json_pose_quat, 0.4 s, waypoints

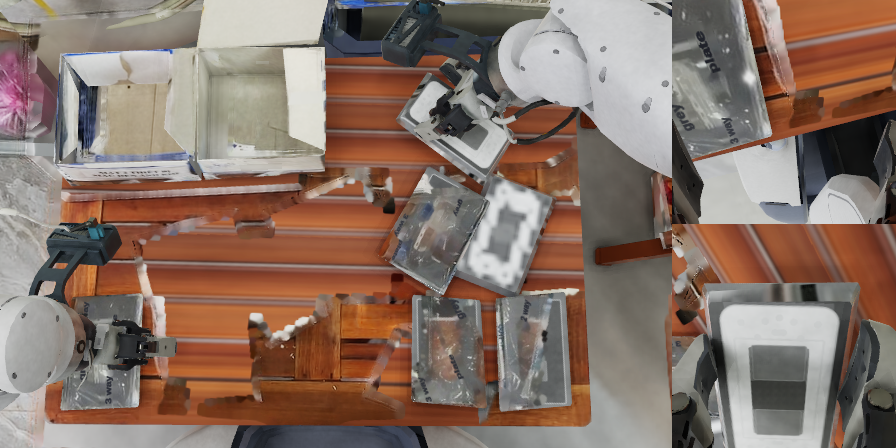R 524 -64 82, 6 43 -90, 87 -47 -16, 73. L 231 261 80, 10 -24 -97, -2 -97 24, 103. Camera 166 31 988, 23 2 -97, 7 -100 0
{"right": {"position": [0.524, -0.064, 0.082], "rotation": [0.175, -0.845, -0.487, -0.136], "gripper": 0.073}, "left": {"position": [0.231, 0.261, 0.080], "rotation": [0.122, 0.991, -0.003, 0.050], "gripper": 0.103}}

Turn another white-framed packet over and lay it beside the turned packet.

{"right": {"position": [0.510, -0.038, 0.145], "rotation": [0.386, -0.811, -0.398, -0.186], "gripper": 0.032}, "left": {"position": [0.297, 0.191, 0.131], "rotation": [0.323, 0.934, -0.057, 0.138], "gripper": 0.104}}
